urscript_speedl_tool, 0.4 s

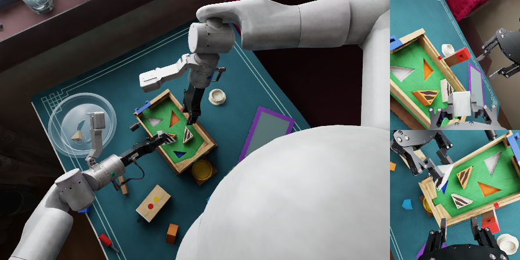R -20 727 242, -22 91 -35, -25 30 92, 39. L -106 756 181, 68 42 60, 62 -77 -16, 27. Camera 916, 0 97 26, 100 0 0

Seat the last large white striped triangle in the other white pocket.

speedl(in_tool([0.017, -0.008, 0.009, 0.07, 0.04, 0.16]), a=5) # right
rq_move(116) # right
speedl(in_tool([-0.005, 0.013, 0.021, 0.03, 0.23, -0.65]), a=5) # left
rq_move(198) # left
